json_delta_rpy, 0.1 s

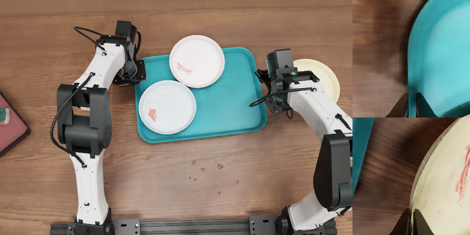R 358 -285 82, 21 -35 -91, 42 -81 41, 4. L 463 175 26, 7 -6 -100, 9 -99 7, 8. Camera 25 33 923, 33 1 -94, -3 -100 -2

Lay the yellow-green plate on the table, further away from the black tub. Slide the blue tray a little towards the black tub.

{"right": {"position": {"x": 1.8, "y": -14.4, "z": 0.0}, "rotation": {"roll": -0.1, "pitch": 0.1, "yaw": -0.5}, "grip": 0.00}, "left": {"position": {"x": 0.0, "y": 1.9, "z": 0.0}, "grip": 0.00}}
